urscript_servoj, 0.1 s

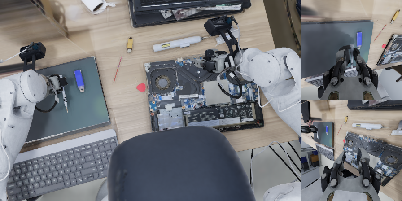R joints -74 -43 79 -117 -17 21 71, 406 -187 187, 38 52 -76, 21 -85 -48, 35. L joints 58 -51 -59 -96 31 29 -76, 442 232 97, 24 -23 -94, 3 -97 24, 8. Camera 158 8 1216, 16 -3 -99, -19 -98 0
servoj([-1.2888, -0.7566, 1.3765, -2.0468, -0.2913, 0.3716, 1.2372]) # right
rq_move(181) # right
servoj([1.0142, -0.8876, -1.0326, -1.6791, 0.5325, 0.5057, -1.3180]) # left
rq_move(238) # left

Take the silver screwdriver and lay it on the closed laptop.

servoj([-1.2708, -0.6715, 1.3599, -2.0683, -0.2768, 0.4033, 1.2156]) # right
rq_move(180) # right
servoj([0.9931, -0.8020, -1.0141, -1.6127, 0.5512, 0.4469, -1.3538]) # left
rq_move(255) # left
